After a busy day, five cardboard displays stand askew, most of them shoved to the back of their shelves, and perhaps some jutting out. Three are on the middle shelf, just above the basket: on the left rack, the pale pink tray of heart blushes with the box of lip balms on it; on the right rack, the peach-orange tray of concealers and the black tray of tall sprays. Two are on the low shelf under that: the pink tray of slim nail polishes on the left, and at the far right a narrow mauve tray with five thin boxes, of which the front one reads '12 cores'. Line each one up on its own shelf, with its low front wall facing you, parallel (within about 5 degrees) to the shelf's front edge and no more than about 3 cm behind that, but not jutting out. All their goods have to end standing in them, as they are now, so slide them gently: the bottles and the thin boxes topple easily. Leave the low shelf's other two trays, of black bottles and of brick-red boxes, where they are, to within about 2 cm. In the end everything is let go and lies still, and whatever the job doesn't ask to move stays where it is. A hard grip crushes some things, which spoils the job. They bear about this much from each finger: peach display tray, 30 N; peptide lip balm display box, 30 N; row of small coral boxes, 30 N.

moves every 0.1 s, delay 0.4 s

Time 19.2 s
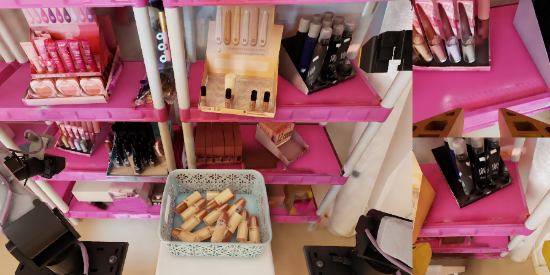C545 R586561362503556583600500497094 L370662391523558578596499473028

L500502499
hold
hold
L504506506
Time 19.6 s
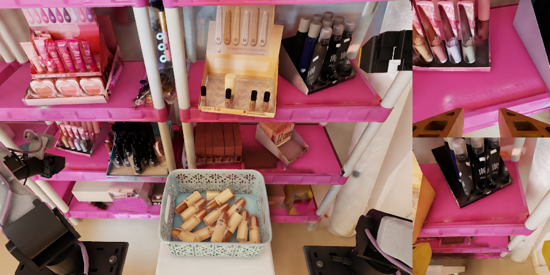C545 R586561362503556583600500497094 L370662391523558578596498473028

L507510512
L512518522
L517527530500499500500
L517531525498497499500
L516534525498496499500
L511532527498495499500
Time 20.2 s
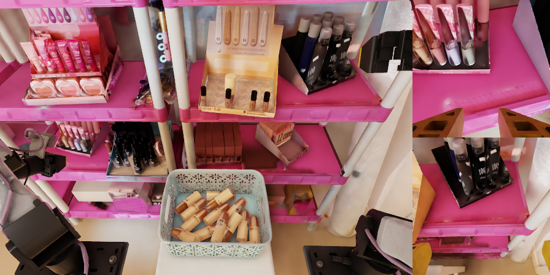C545 R586561362503556583600500497094 L371662394523557578596500471028

L506528526499495500500
L506528523499496500500
L505527518498496499500
L504527516498496499500
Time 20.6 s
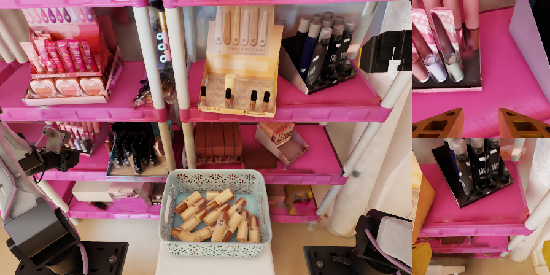C545 R586561362503556583600500497094 L377669404524558578596500470028

L504523509498496499500
L505522507498497499500
L504521505498497499500
L503521506498497499500
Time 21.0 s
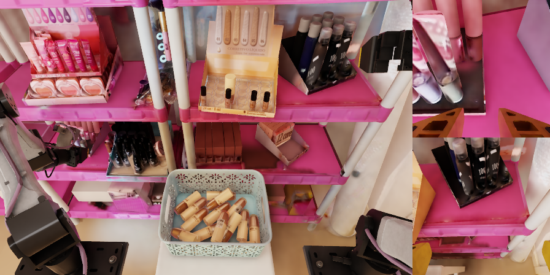C545 R586561362503556583600500497094 L378674412523557579596501471028

L505520505498498499500
L505520503498498499500
L505520502498498499500
L505520502497498499500
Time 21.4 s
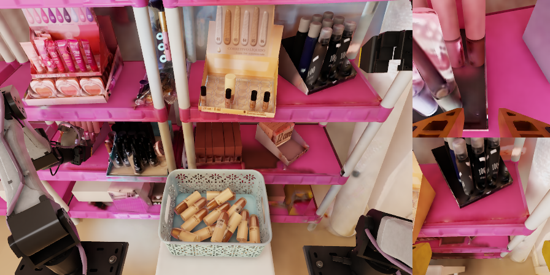C545 R586561362503556583600500497094 L379676415523557579596501472028

L505520502497498499500
L505519500497498499500
L504519497497498499500
L504519494497497499500
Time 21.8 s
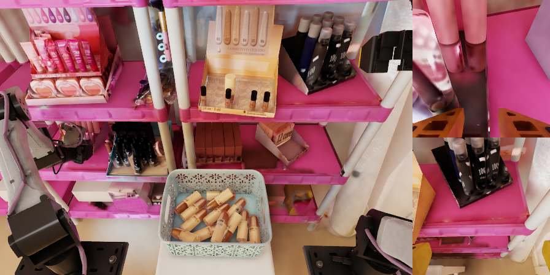C545 R586561362503556583600500497094 L380678418523557579596500472028

L504518494497497499500
L504517494497498499500
L504517494497498499500
L504515494497498499500
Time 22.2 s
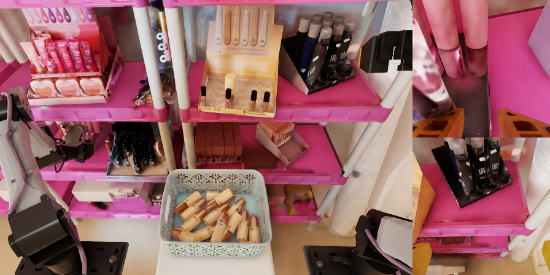C545 R586561362503556583600500497094 L380678419523557579596501472028

L502509497
hold
L500502499
L501502498
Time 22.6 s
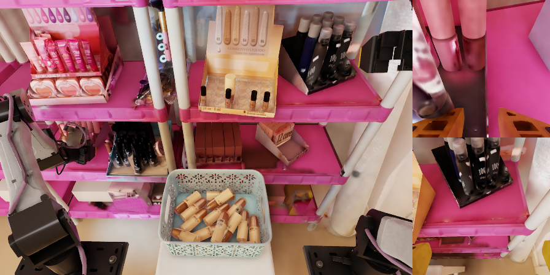C545 R586561362503556583600500497094 L381682418522559578596499473028

L501502498
L501502498
L501502498
L501502498
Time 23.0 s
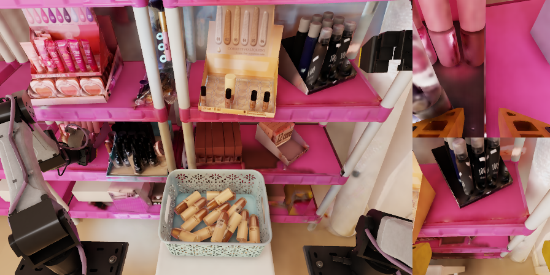C545 R586561362503556583600500497094 L381682418521558578597500474028

L501502498
L501502498
L501502498
L501502498
L501501498
L501501498
L501502498
L501502499
L501502499
hold
L501501499499501499472
L500501499499500499472
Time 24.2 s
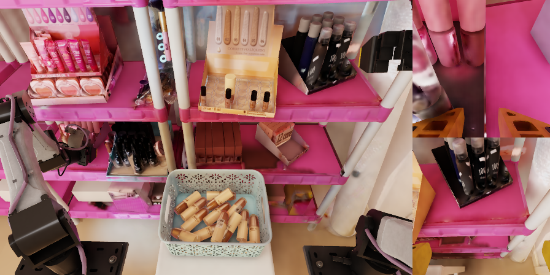C545 R586561362503556583600500497094 L381682418521558579597500474028

L501501499499501499490
L498502499
L498502499
L498502499
L499502497499499500500
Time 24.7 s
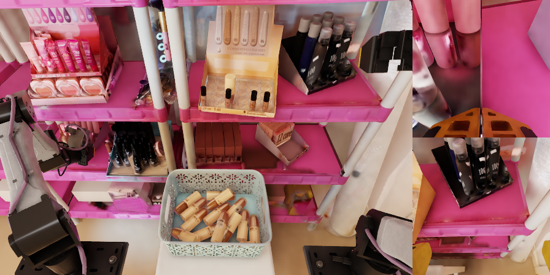C545 R586561362503556583600500497094 L381682418522558579596500473002

L499501496500498500500
L500501492500496500500
L501502487499494500500
L502502482499493500500
L502501479499492500500
L502500477499491500500
L502500477499490500500
L500500483499492500500
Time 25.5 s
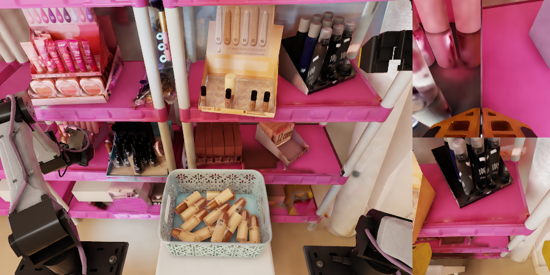C545 R586561362503556583600500497094 L381682417519557580597500477002

L499500484499492500500
L499500485498493500500
L499500484498492500500
L498499487498494500500
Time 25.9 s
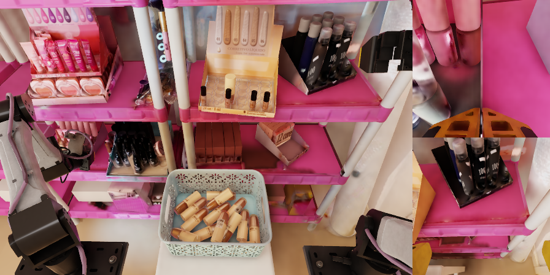C545 R586561362503556583600500497094 L383682411513556582599500484002

L498499488498494500500
L498499487498494500500
L498500486498494500500
L498499487498494500500
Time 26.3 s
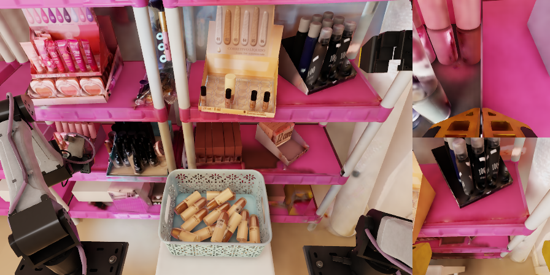C545 R586561362503556583600500497094 L383682409509556582599500489002

L498499488498494500500
L498499490498495500500
L497500492497496500500
L497499493498497500500
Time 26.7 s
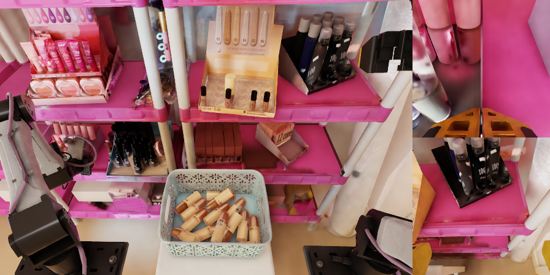C545 R586561362503556583600500497094 L383682407506556583600500492002

L497500493497497500500
L497500494498497500500
L498500493497497500500
L497499495498497500500
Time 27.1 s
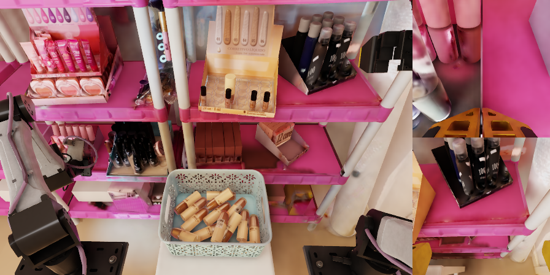C545 R586561362503556583600500497094 L383682406505556583600500494002

L497499495498498500500
L497499497
L497499498
L497499499
L497499500
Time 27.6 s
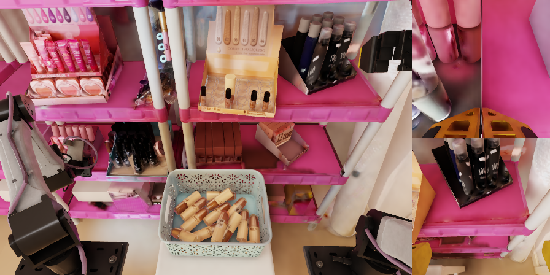C545 R586561362503556583600500497094 L383682404504557582600500495002

L497499500
L497499500
L497499500
L497499501
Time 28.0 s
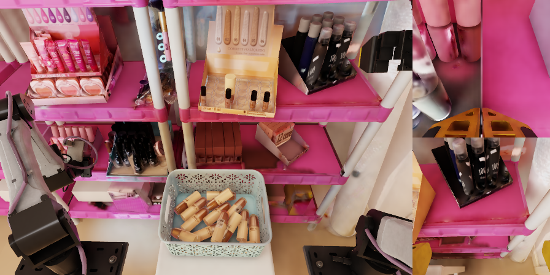C545 R586561362503556583600500497094 L383682404504557582600500495002

L497499501
L498500500
L498500499
hold
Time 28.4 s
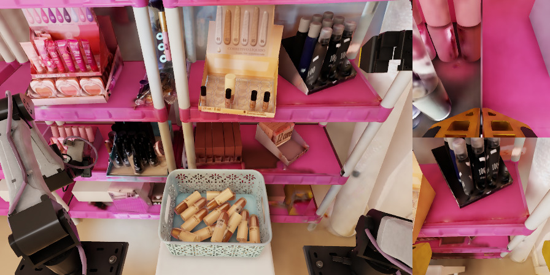C545 R586561362503556583600500497094 L383682404504558581600500495002

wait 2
R491503498502501500460 L499500500500499500526
R481506496503502500460 L499500500500499500526
R469510494505503500460 L500493506503501501517
R466510493507505500474 L502487513507504502500
R468511494509509500483 L504480519510506503500
R485506498508511501500 L504480519510506503500
R488505499508514501500 L503477519510506503500
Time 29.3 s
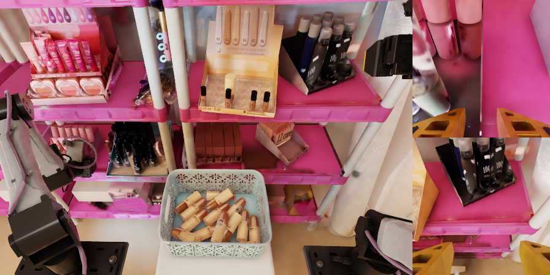C545 R579563361501555584600499500047 L383682403504559581600498496026

R487502499510515501500 L503474518510506503500
R472508497510512501500 L503471517510506503500
R484506498509513501500 L504470518510506503500
R488503498510516501500 L505465516510507504500
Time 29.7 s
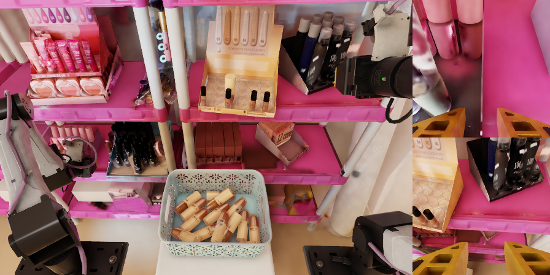C545 R567566357501549587600499499030 L383682403504559581600498496026

R486503499511517501500 L506459515510507504500
R474508496511514501500 L505454513510507504500
R483507497510513501500 L504457516512507505500
R486505497511514502500 L503462507510507505500
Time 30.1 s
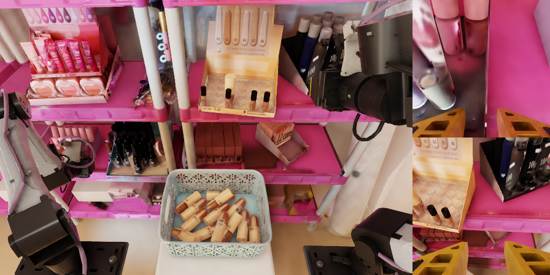C545 R556569356503544590600498498030 L382681401503561579600497498026

R482504496512514502500 L503468495507507505500
R473505494513512502500 L502468486505508505500
R481503495511511502500 L501468496507509506500
R483501496511511503500 L499465497508509506500
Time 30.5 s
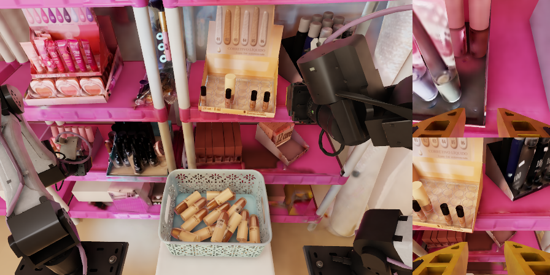C545 R545574354508539592600495494030 L382675399502562579600496500026

R485496496512510504500 L500465495508510506500
R482494495512509504500 L499465491507510505500
R489496496509507502500 L499468500509511505500
R495495497508507501500 L501471506510511505500
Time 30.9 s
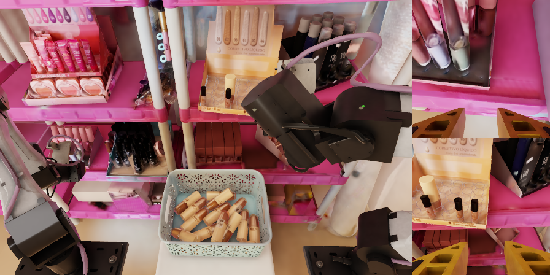C545 R534580352513533593599493488030 L380672388500567574600496504026

R499493497507506500500 L504474507510512504500
R498494498506505499500 L504474507509511504500
R499496497505503498500 L502473509510511504500
R500496498505503497500 L502473513511511505500
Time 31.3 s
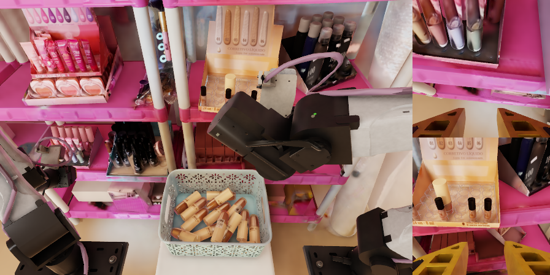C545 R528581351516528595599498484030 L377668379498570571600496506026

R501495498505502497500 L503475515511511505500
R501494499505502497500 L504476516511511505500
R503493498504502497500 L503475517512511505500
R503494499504502496500 L502473517512511505500
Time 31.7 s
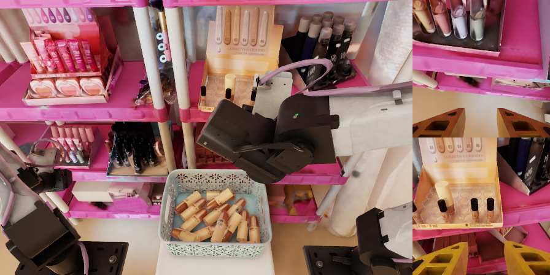C545 R526581351518526595598500481030 L376667374499572569600495507026

R503494499504502496500 L501473518513510505500
R503494499503501496500 L502475521513510505500
R503495499503501497500 L503477523513511505500
R502496499502501498500 L503478524513511505500
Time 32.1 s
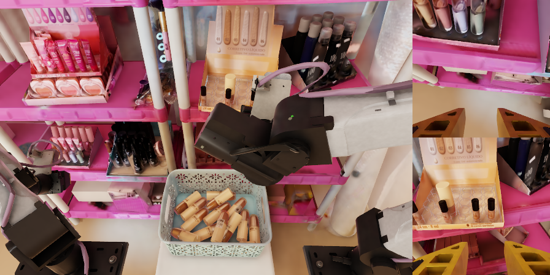C545 R525581350518525595598501481030 L376666371499573568600495506026

R501497500 L503478524513511505500
L502477524513510505500
L501478523512509505500
L499481520511507505500
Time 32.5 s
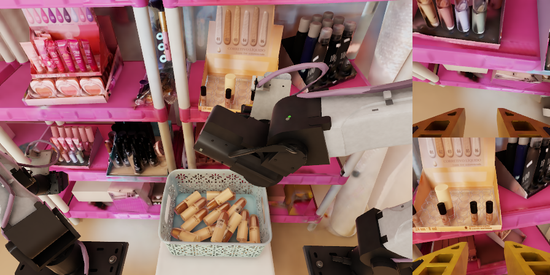C545 R526580350520522595598499480030 L376665371500574568600495506026

L499487515508505504500
L501493509505503502500
L502498504
hold
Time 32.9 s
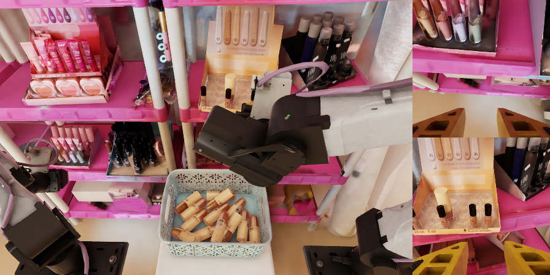C545 R526579350521521595598498479030 L376661374501568573600498501026

L501502499
L500503498
L500503498
L501503498
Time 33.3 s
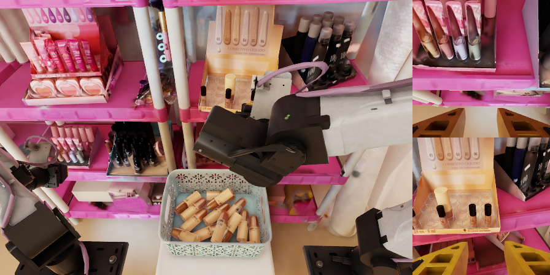C545 R526579350521521595598498479030 L376659377502564576600500497026

L500503498
L500503498
L500503498
L501503498
L500503498
L500503498
L501503498
L501503498
L500502498
L501502498
R504501507 L501502498
R507502513500499499500 L501502499
R514503525501499498500
R517501534501498497500
R510497531502497498500
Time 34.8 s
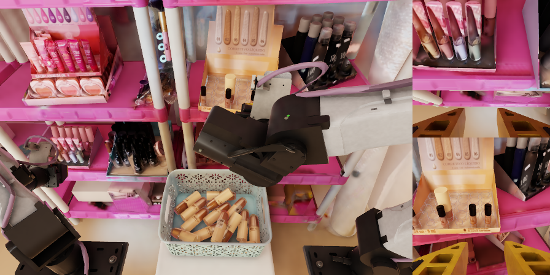C545 R526579350520521596598498480030 L376659377502565576600500498026

R505494533502495498500
R504494535503494498500
R506495532503494499500
R507495535503494499500
